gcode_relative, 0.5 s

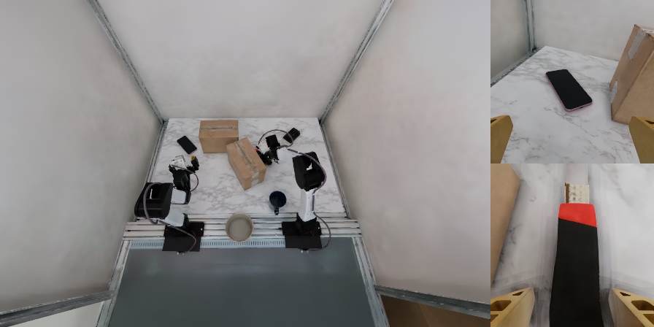R 431 -125 13, 37 32 -87, 64 -77 -1, 60. L 355 331 121, 97 21 -15, 23 -96 13, 93. Camera -157 1 984, 49 -1 -87, -1 -100 1

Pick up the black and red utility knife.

T1 G91 G1 X0.3 Y0.6 Z-0.1 A-0.1 B0.1 C0.2 S18.8
